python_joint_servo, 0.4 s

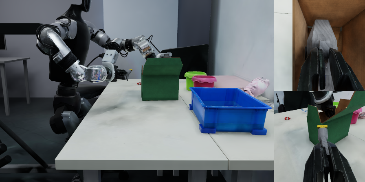R joints -3 -76 40 2 68 -45 44, 231 -160 144, 55 83 -8, 84 -55 -1, 5. L joints -75 3 -15 46 -71 53 60, 407 14 97, 54 3 -84, 7 -100 1, 12. Camera 307 -1138 272, -2 98 -20, 100 2 0
right.servo_j([-0.050, -1.331, 0.696, 0.034, 1.178, -0.786, 0.763])
right.gripper.move(0.005)
left.servo_j([-1.314, 0.054, -0.265, 0.797, -1.239, 0.929, 1.048])
left.gripper.move(0.012)

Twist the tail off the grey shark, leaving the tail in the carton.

right.gripper.move(0.000)
left.servo_j([-1.300, 0.045, -0.288, 0.814, -1.215, 0.901, 1.012])
left.gripper.move(0.000)
